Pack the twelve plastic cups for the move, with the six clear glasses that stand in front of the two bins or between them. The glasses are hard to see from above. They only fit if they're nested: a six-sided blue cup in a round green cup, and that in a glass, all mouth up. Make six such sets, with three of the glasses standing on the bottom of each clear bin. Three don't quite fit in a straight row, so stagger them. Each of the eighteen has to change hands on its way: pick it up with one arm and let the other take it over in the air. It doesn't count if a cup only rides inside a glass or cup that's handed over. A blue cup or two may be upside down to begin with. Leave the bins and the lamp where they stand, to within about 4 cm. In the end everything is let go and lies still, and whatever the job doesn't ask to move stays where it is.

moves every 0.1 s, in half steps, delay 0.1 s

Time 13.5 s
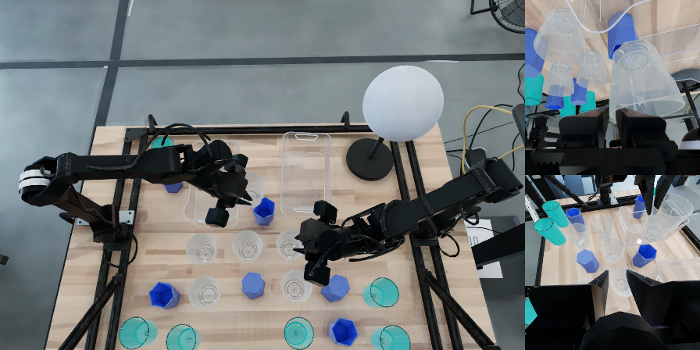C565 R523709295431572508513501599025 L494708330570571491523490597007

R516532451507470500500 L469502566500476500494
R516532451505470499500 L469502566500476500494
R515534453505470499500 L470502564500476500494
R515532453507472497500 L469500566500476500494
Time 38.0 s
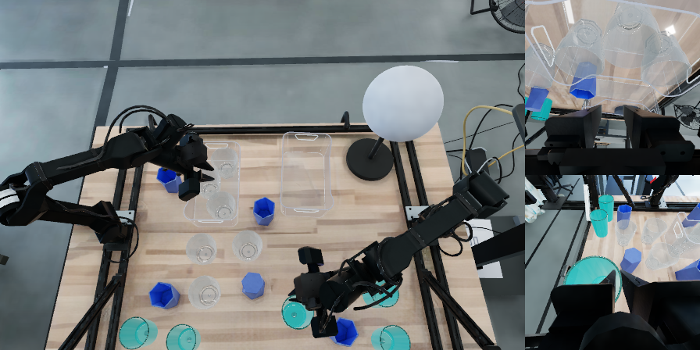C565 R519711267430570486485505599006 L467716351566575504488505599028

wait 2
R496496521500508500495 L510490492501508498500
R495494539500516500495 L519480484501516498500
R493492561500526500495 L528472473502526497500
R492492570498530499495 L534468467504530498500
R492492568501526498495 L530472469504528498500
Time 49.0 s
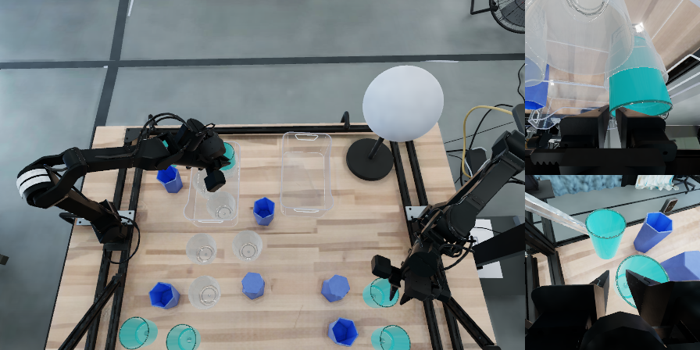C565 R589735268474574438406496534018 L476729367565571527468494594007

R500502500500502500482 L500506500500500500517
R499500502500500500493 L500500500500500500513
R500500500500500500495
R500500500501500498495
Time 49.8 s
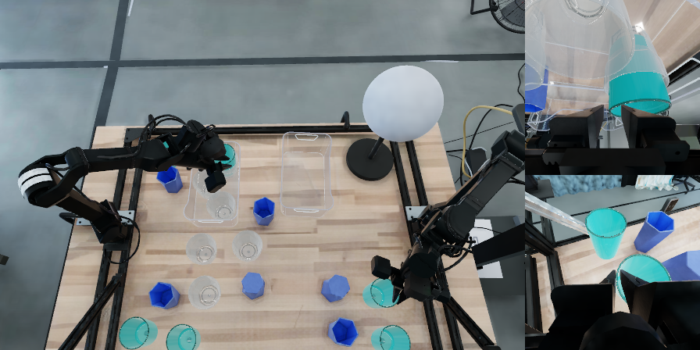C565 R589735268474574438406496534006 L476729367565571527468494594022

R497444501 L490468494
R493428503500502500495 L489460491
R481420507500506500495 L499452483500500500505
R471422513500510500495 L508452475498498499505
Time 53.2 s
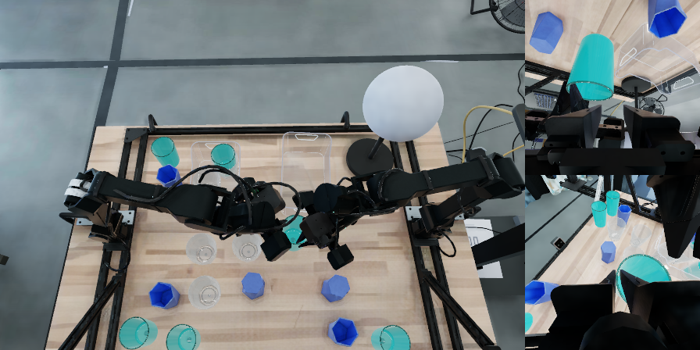C565 R524702297440574470451496587006 L516695312563571530453504588028

L528540512
L526534511
L519522507500500500490
L512514503500500500490
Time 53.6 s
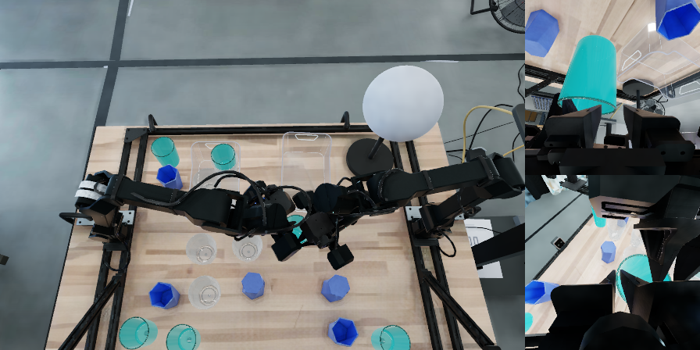C565 R524702297440574470451496587006 L521702314563571530453504588025

L504506500500500500476
L500502500500500500481
L498498499500500500493
L499500497500500500494
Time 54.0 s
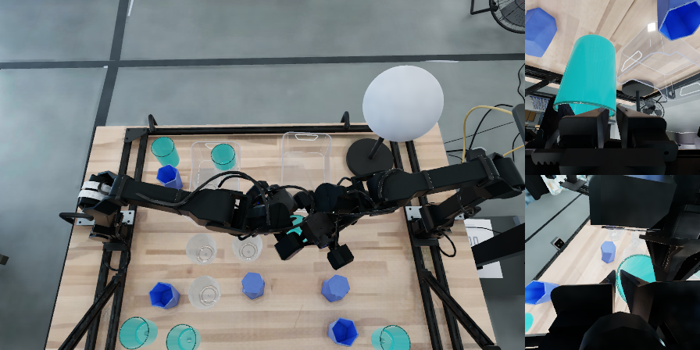C565 R524702297440574470451496587006 L521702315563571531452504588008

L501500498500500500494
R502496501502500501521
R504494500500498500521
R520474510500500500516
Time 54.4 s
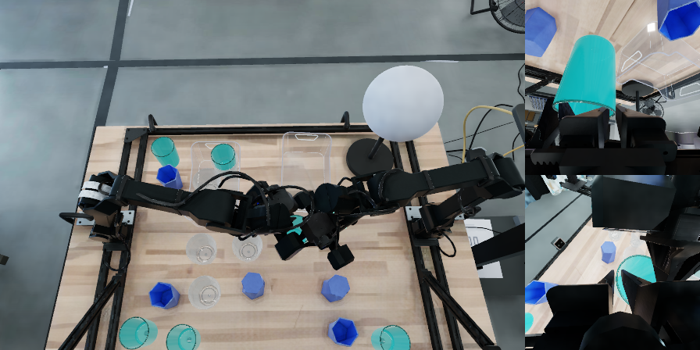C565 R525702296440574470451496587024 L521703315563571531453504588007

R532456517
R549470497500498500500 L484502511502502501495
R558496474498492499500 L467498520500506500495
R554510465497492498500 L464500520500506500495
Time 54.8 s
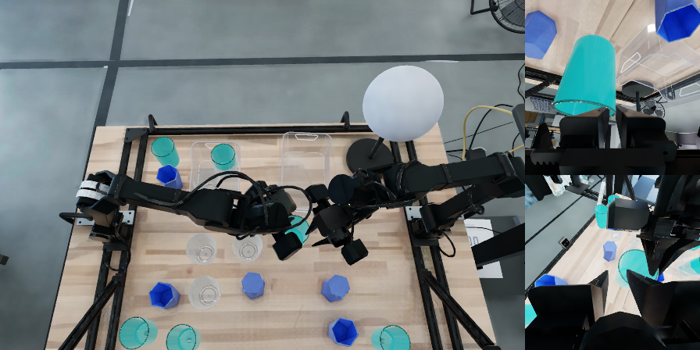C565 R534696295441574468448496585026 L518703316563572530454503589007

R550516465497494498500 L459500524500506500495
R551524458496492500500 L453502527502508501495
R547526458497492501500 L452502529502508501495
R547526458498492499500 L453498530501506498495
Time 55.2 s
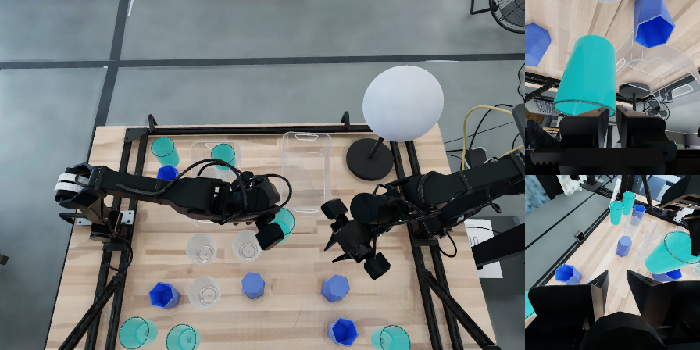C565 R544700287443573462443498582026 L509702322565572527459503591007

R549528455497492498500 L449500530500508500495
R545528457497492498500 L453502527500508500495
R545528457496492500500 L453502527500508500495
R548528456496492500500 L449502530502508501495
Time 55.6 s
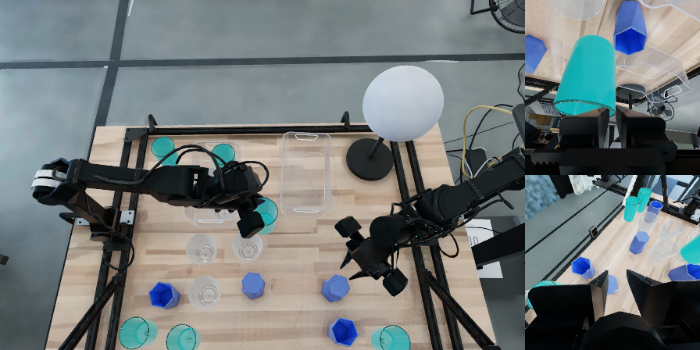C565 R553705278446573458438500579026 L500702327566571523463504593007

R547528458497492501500 L450502528502508501495
R545528457498494499500 L452500529500506500495
R546530455497492498500 L450500528500508500495
R544528459497494498500 L452502529502508501495
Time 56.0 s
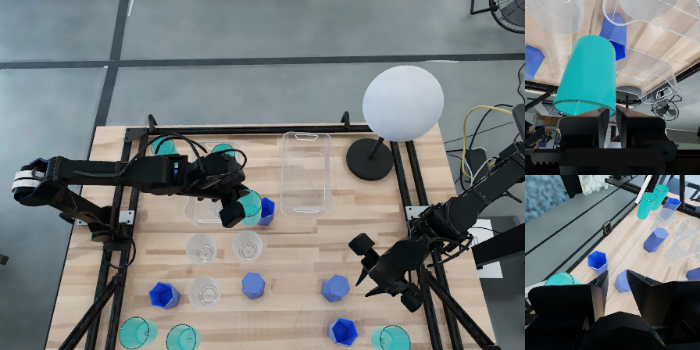C565 R563711269449572453434502575026 L490702334567571520468504595007

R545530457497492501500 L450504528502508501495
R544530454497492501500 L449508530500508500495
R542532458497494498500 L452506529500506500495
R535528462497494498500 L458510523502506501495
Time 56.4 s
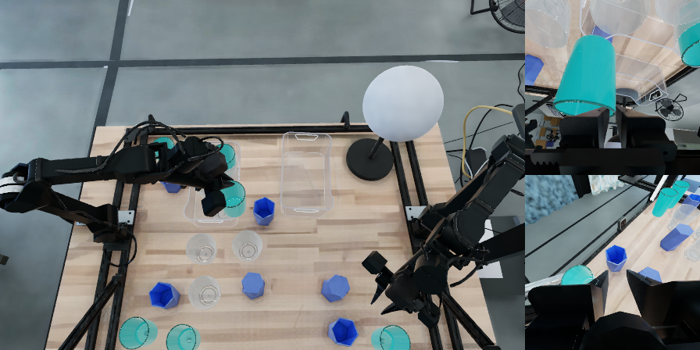C565 R572716260452571449429504571026 L480703340568571516473504596007

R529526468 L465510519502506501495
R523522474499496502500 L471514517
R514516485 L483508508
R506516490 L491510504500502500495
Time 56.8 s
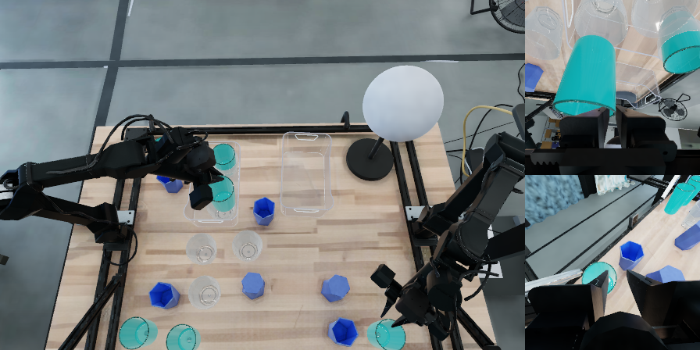C565 R577721255453570446427504568026 L474705343568572515476503597007

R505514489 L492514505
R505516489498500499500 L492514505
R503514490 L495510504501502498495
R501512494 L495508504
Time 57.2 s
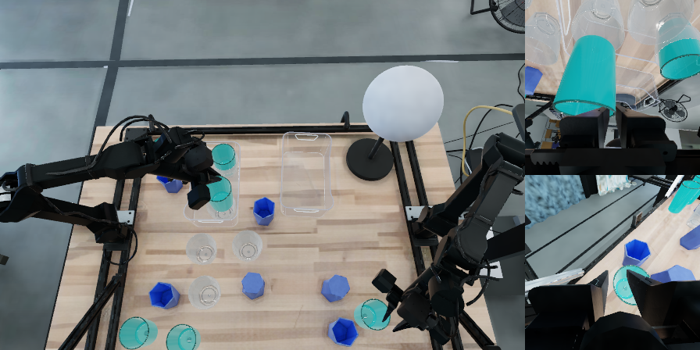C565 R578723253453570446427504568026 L473707344569571514476504597007

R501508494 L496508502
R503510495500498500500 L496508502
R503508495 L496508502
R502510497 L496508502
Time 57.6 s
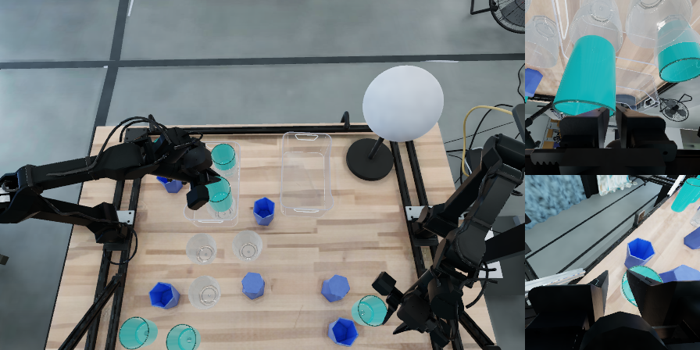C565 R579725252454570445427505568026 L472709344569571514477504597007

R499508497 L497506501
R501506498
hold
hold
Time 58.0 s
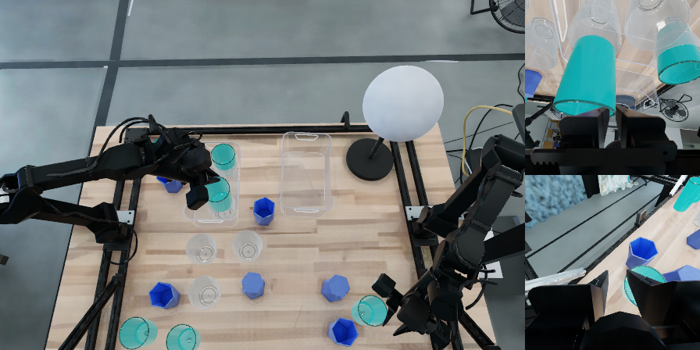C565 R579726251454570445426505567026 L472709344569571514477504597007

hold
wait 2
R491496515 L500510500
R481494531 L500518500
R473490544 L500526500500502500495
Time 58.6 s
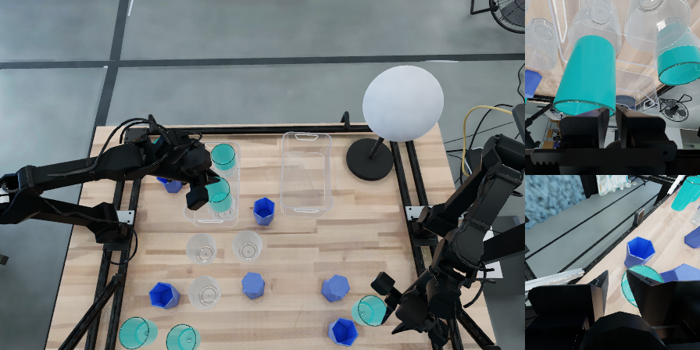C565 R577725254454570445427505568026 L472711344569571514477503597007

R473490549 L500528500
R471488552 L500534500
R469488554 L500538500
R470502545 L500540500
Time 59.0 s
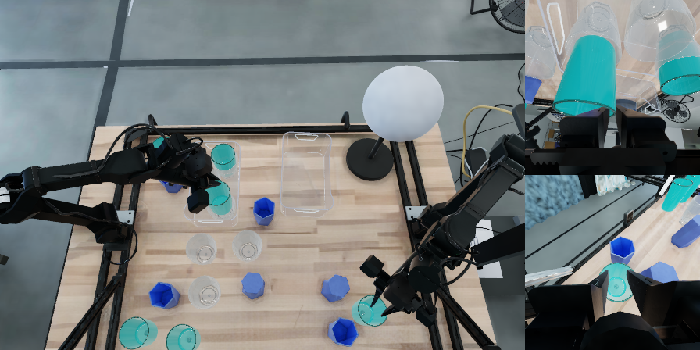C565 R571723264454570445427506568026 L472717344569571513478504597007

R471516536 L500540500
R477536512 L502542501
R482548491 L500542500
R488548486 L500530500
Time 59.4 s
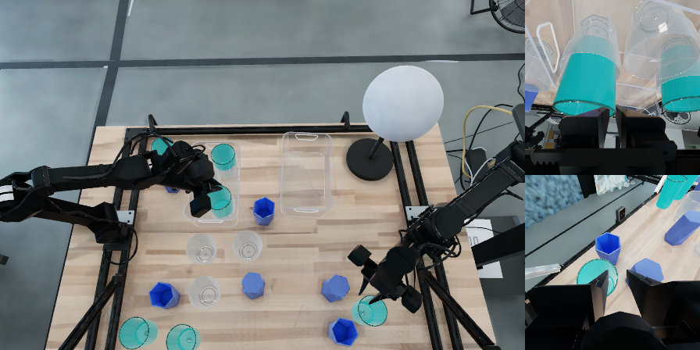C565 R566729268455570445426506567026 L472725344569571513478504597007

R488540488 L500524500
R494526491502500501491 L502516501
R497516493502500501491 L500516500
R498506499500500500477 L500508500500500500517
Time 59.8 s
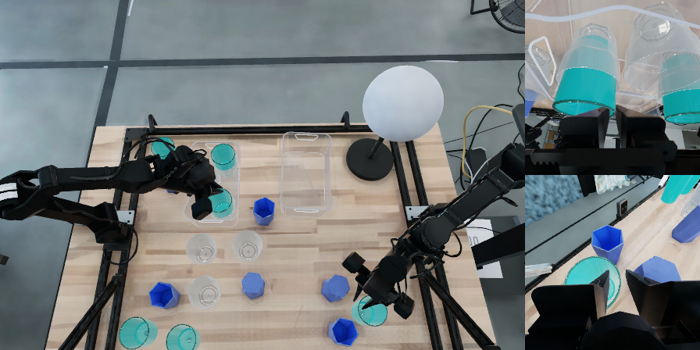C565 R565735266454570445426505568018 L472729344569571513478504597007

R500502500500500500482 L500504500500500500517
R500498500500500500493 L500500500500500500513
R500500500500500500494
R500500500500498500494
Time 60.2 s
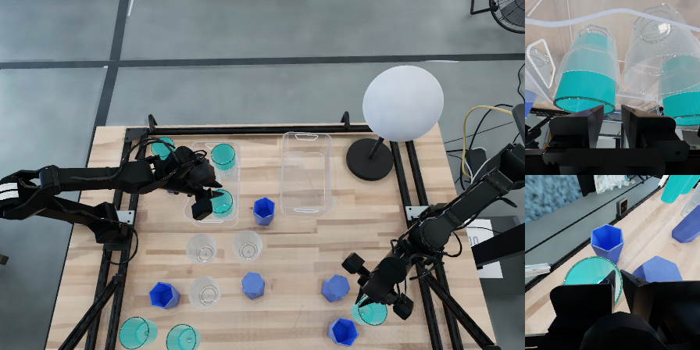C565 R564735266454570445427505568007 L472730344569571513478503597022

hold
hold
R500482500 L494484499
R500466500 L488468497
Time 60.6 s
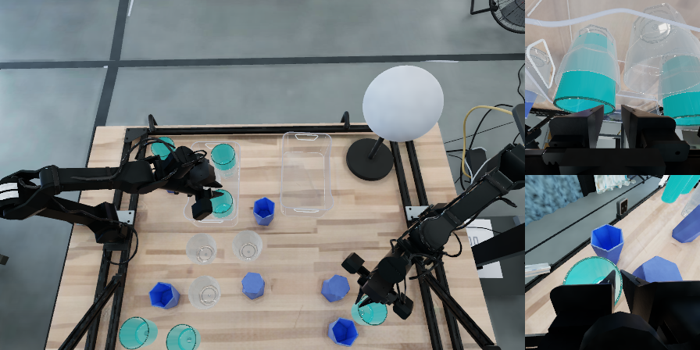C565 R565735266455570445426505568006 L472729344569571513478504597022

R498436499 L493446484500506500500
R498418499 L501436472502512501500
R492406505498504499494 L512436461503516499505
R488408512498508499494 L523444455503520499505
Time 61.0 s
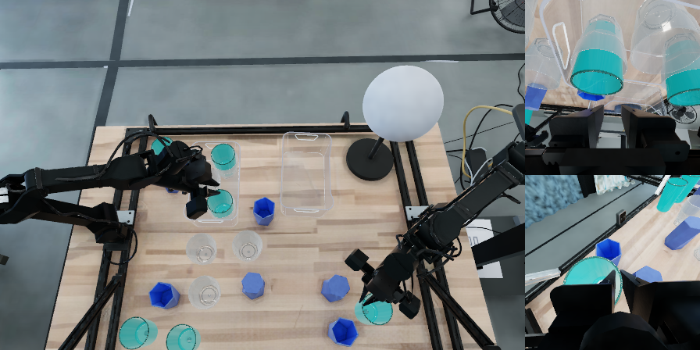C565 R564720266454571446427505568006 L472717339570571509484503599023

R471416525499520502494 L525448455503520499505
R459430536499528502494 L525448459504518500500
R470460526500518500494 L515470476503510499500
R490486508 L506490494
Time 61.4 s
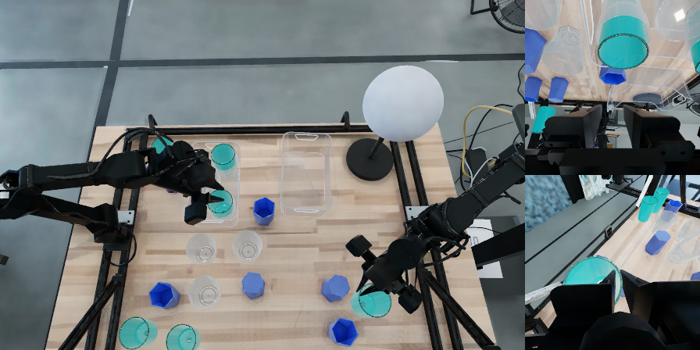C565 R557706272447570453438505578006 L477708331571570501497501600028

L499504502
hold
hold
hold
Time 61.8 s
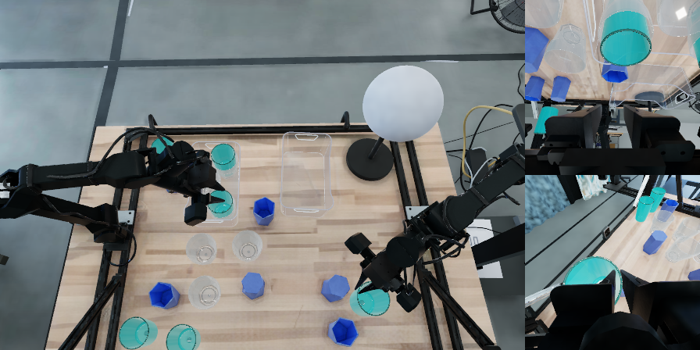C565 R558707271448570452437505577006 L477708332571571502496501600028

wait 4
R476498520500516500494 L510492487500506500500
R452494541500530500494 L520486475502512501500
R459496536500526500494 L519486476502512501500
R460496534500526500494 L517486475503512499500
R450494540500532500494 L519486472501512498500
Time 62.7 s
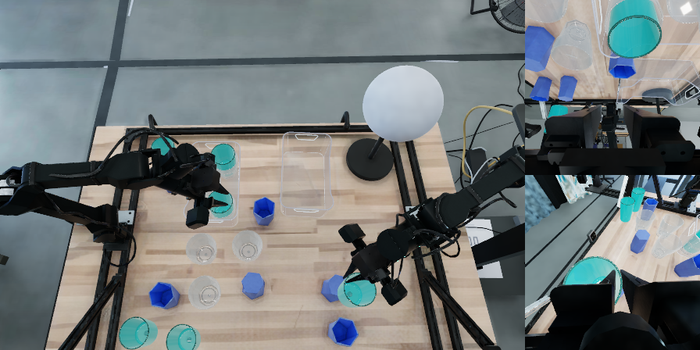C565 R550706277441571462450505586006 L480706328571571498503500600028

R458494535499528502494 L517488475500510500500
R459496536500528500494 L519488476502510501500
R452496541498532499494 L520484470503514499500
R460494534500526500494 L516488477503512499500
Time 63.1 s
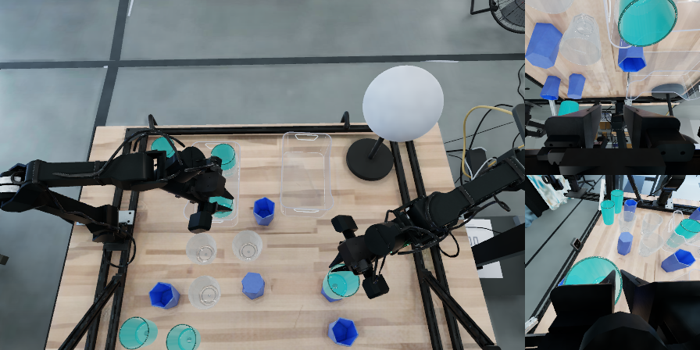C565 R540705286433571476471505595006 L484703322571570493512499599028

R460496534500526500494 L516488477502510501500
R452494541500530500494 L522486471502512501500
R462496535498526499494 L517488475500510500500
R462494535500528500494 L516488477500510500500
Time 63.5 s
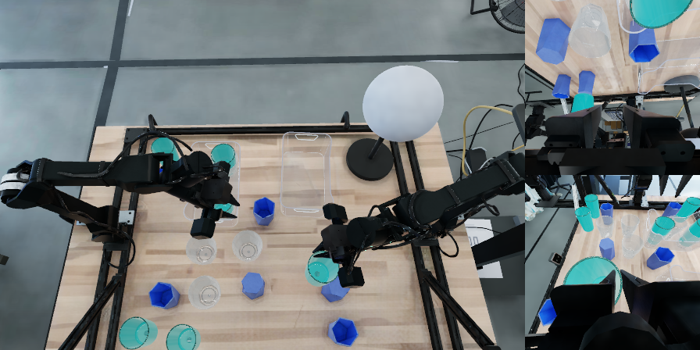C565 R532704293430570490490505599006 L488700317570570488519498598028

R452496541500532500494 L520484470503514499500
R460496534500526500494 L519488476503512499500
R461494537500526500494 L519488476500510500500
R453494539498530499494 L522488471502512501500
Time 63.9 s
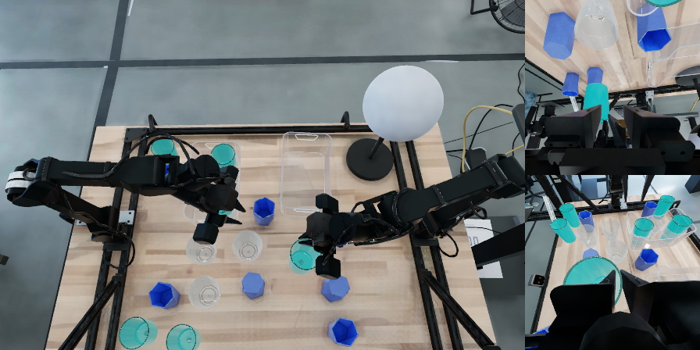C565 R524703299429571501506504600006 L492698313569571484526496596028

R460494534499526502494 L517488475502510501500
R462494535499528502494 L517490475501510498500
R453494542500532500494 L522490471501512498500
R462492535500526500494 L519490476503512499500
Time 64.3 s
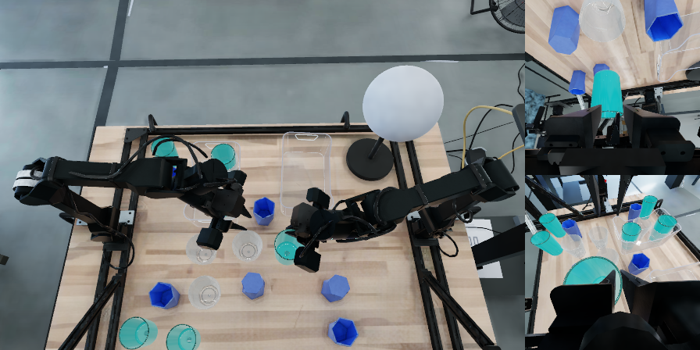C565 R514702308431571517528505596006 L496696307568570479533496594028

R471496529500522500494 L530496467502514501500
R469498528500520500494 L543500456502518501500
R476496520500516500494 L535500462503514499500
R489498510500508500494 L521510480501506498500
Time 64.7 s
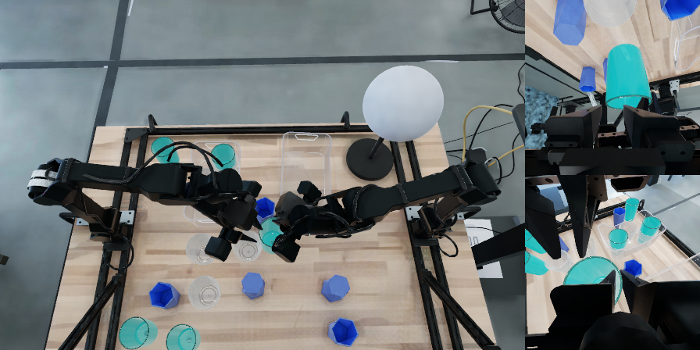C565 R509702313434570526541505591006 L503695300565571473544494590028

L515520490
L521528492
L525530490
L520522491500502500490
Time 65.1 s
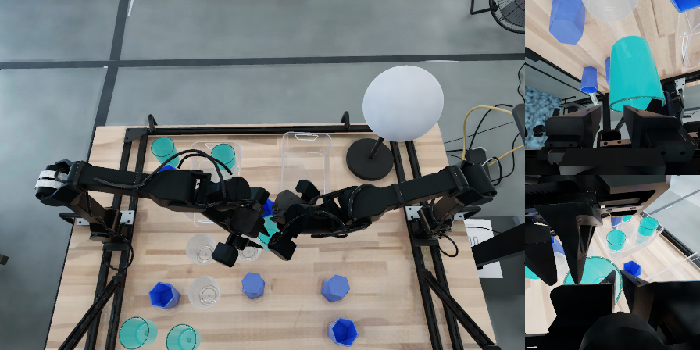C565 R508702313434571527541504591006 L506700298566571473544494590028

L513512494500500500490
L505508499501500503476
L502502501499500502481
L501500498500502500493
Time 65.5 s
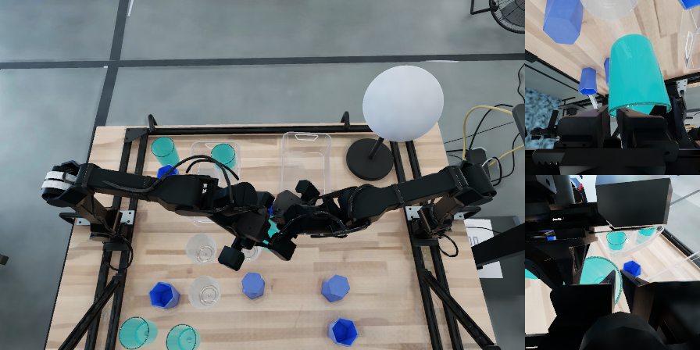C565 R508702313435571527542504591006 L508702298565571473544494590006

L500502500500500500495
L499502497500500500496
hold
R503496499500500500521
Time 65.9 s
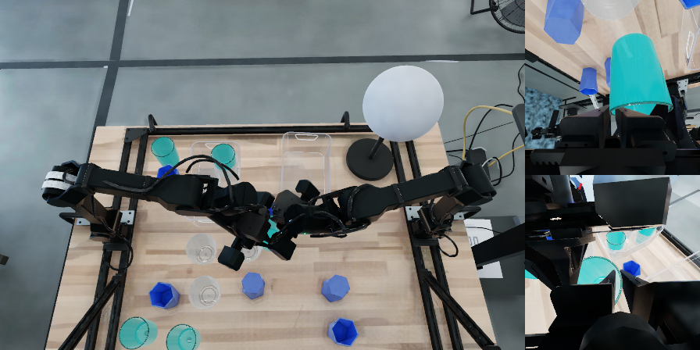C565 R508702313435571527542504591006 L508702298565571473544494590006

R505492499500500500521
R522474490500500500516
R538460483
R548470468500490500500 L490496513500498500496
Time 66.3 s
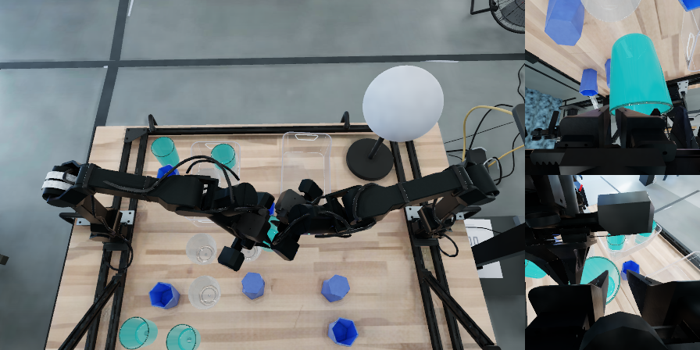C565 R512697311434570527542504591026 L508702298565571473544494590006

R549492455501478498500 L479498523500496500496
R547516446502470497500 L466496536500492500496
R544524443504468498500 L458496542500490500496
R532520459503476499500 L468496534500492500496
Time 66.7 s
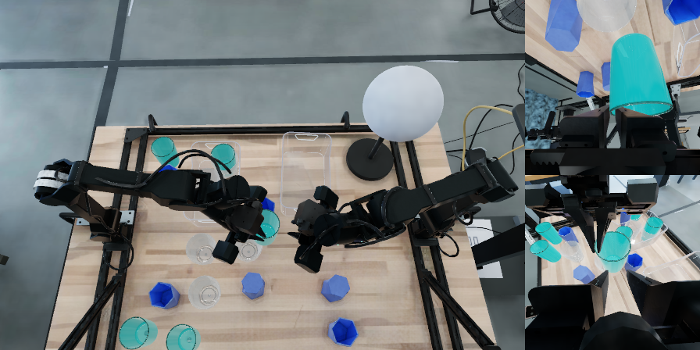C565 R521697302431570516525504597026 L502702304566571476539494592006

R532522459504476498500 L466498536500494500496
R537524450504470498500 L460496539500494500496
R531520456501474498500 L466498533500494500496
R530522458501476498500 L466496533500492500496
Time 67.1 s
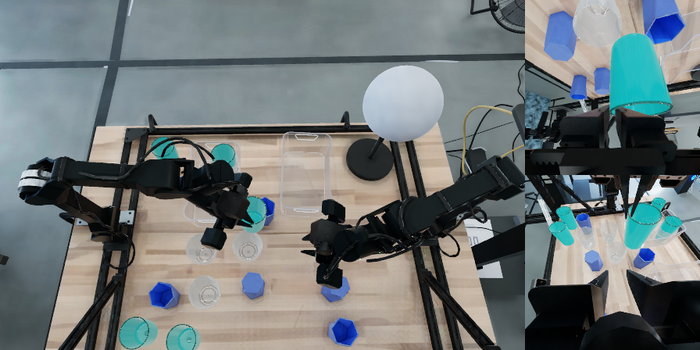C565 R528701292430571503507502600026 L495701312567571480534494594006

R536524452503472499500 L462496540500492500496
R530522458503476499500 L469496535500492500496
R530522458503474499500 L468496534500492500496
R536524452503472499500 L461496537500492500496
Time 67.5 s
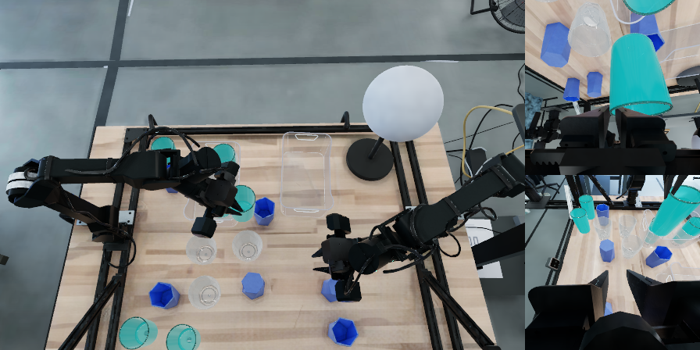C565 R534704285429571494492501600026 L488700318568571483529494595006

R530522458503476499500 L468496534500494500496
R530524458504474498500 L468496534500494500496
R536526452504470498500 L460496539500492500496
R532522459503476499500 L468496534500492500496
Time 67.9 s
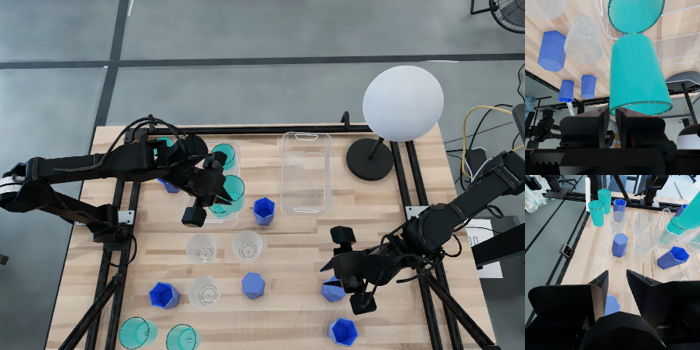C565 R541709275433572481472499596026 L481699327569571487523495597006

R532522459503476499500 L468496534500494500496
R536526452503472499500 L460496539500492500496
R533522457501474498500 L468496534501494498496
R530522458501476498500 L469500532500494500496
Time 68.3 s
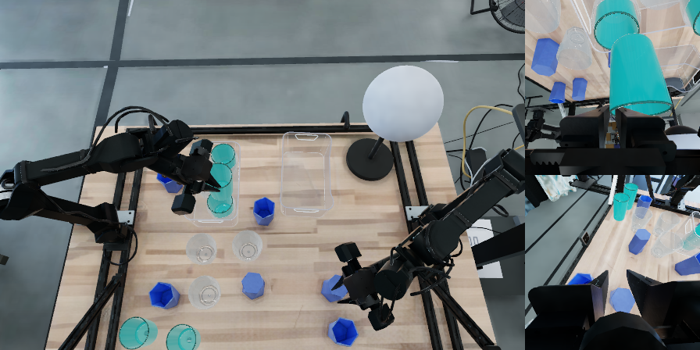C565 R548713266437572470455498589026 L474698334570571491518494598006

R535528451503472499500 L462502540500492500496
R533526457504474498500 L465500535502492501496
R530528458504474498500 L467510531502494501496
R531530456503474499500 L469518532500494500496
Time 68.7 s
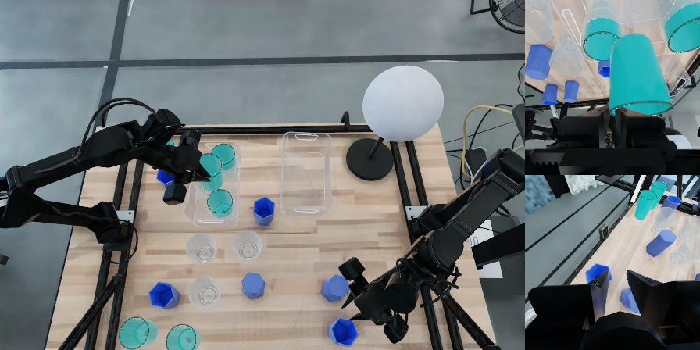C565 R553717258443573461442497581026 L467699340570571495513494599006

R530530458503476499500 L470520533500494500496
R521526466503482499500 L480522518
R513526475503486499500 L489524510
R510524480503490499500 L494524506501498498496
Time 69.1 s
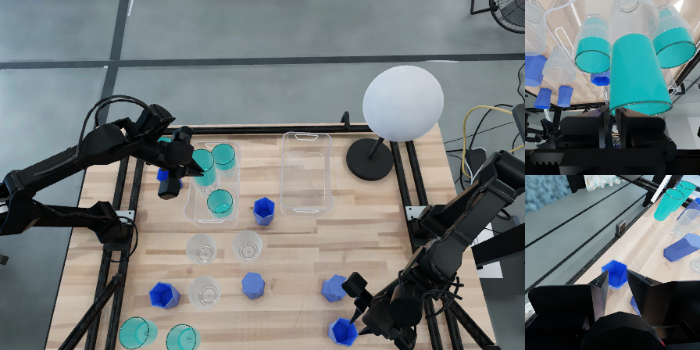C565 R558723251449573455431497572026 L463704345570572496511495599006

R510520483501492498500 L494518506
R508516486501494498500 L495514504
R506514490501494498500 L497512505
R505512491 L498508503
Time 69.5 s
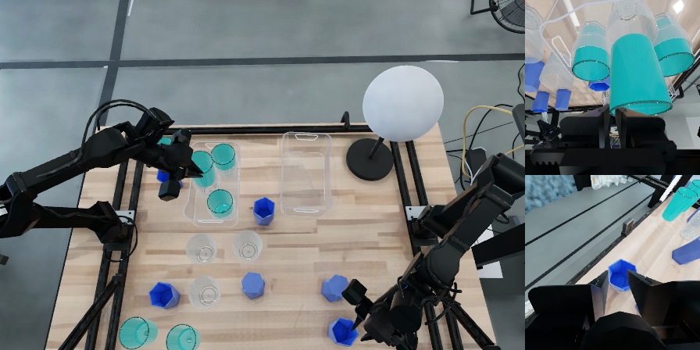C565 R559725248451573453428497569026 L461707346570571498509494599006

R504510493500496500500 L498506503
R504510493500496500500 L498506503
R504510493503496499500 L499506502
R504510493501496498500 L499506502
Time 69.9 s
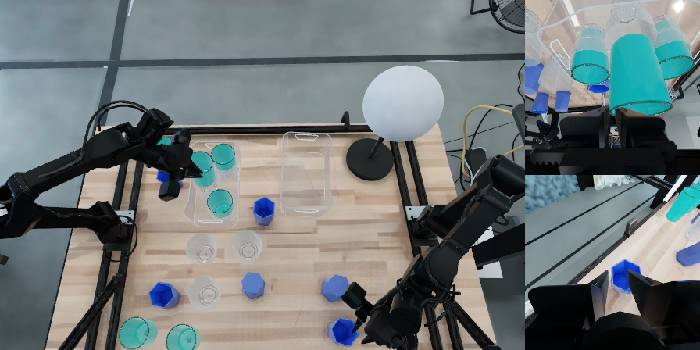C565 R560727247452573451426496567026 L461709347570571498509494599006

R502508497 L499506502
R503504499
R502504501
hold
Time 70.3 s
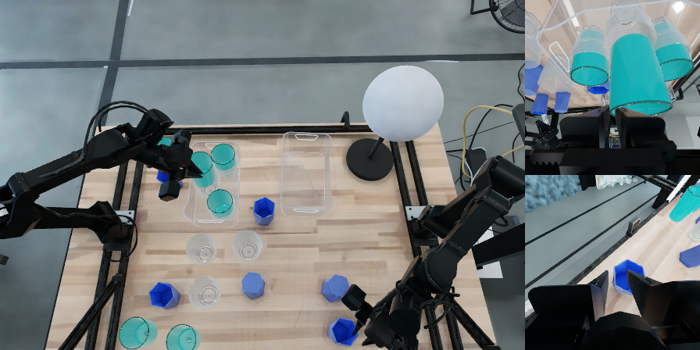C565 R560728246453574451425497566026 L461709347571571498509494599006

R502504501
hold
hold
R502504501
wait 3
R498510496 L500518500500498500496
R493518496 L500532500
R492530493 L500554500
R492532490 L500564500
R491530492 L500570500
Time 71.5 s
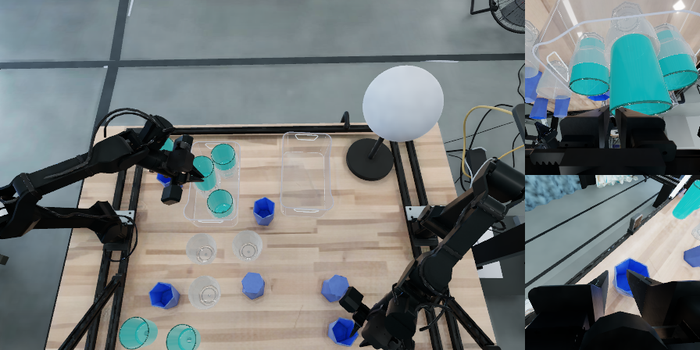C565 R559733245454574451425497566026 L461718347571571498509494599006

R492528493 L500570500
R494520494500500500491 L500550500
R498514496500498500491 L500532500
R499506497500498500477 L500514500499500502517
